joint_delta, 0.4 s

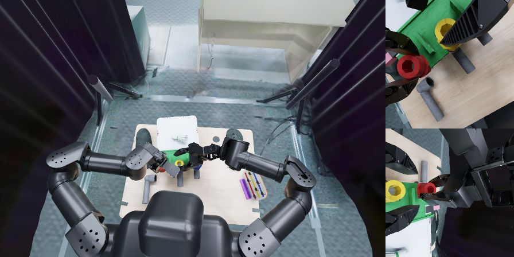R joints -78 -53 94 -119 -56 18 32, 344 41 251, -12 84 -54, 99 14 0, 60. L joints -90 49 -104 -140 -6 59 -75, 332 124 196, 5 0 -100, -83 55 -4, 44. Camera 58 -46 1233, 44 1 -90, 5 -100 1

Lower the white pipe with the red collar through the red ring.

R500500500500500500500501 L502499503507504493499512
